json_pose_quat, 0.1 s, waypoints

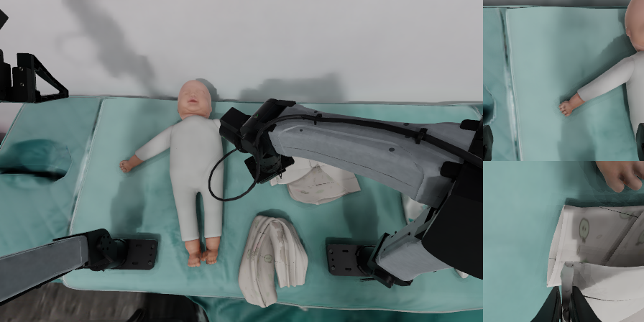R 219 -77 55, 6 -19 -98, 47 -86 20, 8. L 271 364 302, 43 -1 -90, -1 -100 1, 98. Camera 48 -3 560, 37 2 -93, 2 -100 -1
{"right": {"position": [0.219, -0.077, 0.055], "rotation": [0.101, 0.965, 0.243, 0.005], "gripper": 0.008}, "left": {"position": [0.271, 0.364, 0.302], "rotation": [0.004, 0.975, -0.004, 0.221], "gripper": 0.098}}

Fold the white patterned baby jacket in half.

{"right": {"position": [0.220, -0.077, 0.056], "rotation": [0.102, 0.964, 0.247, 0.009], "gripper": 0.034}, "left": {"position": [0.271, 0.364, 0.303]}}
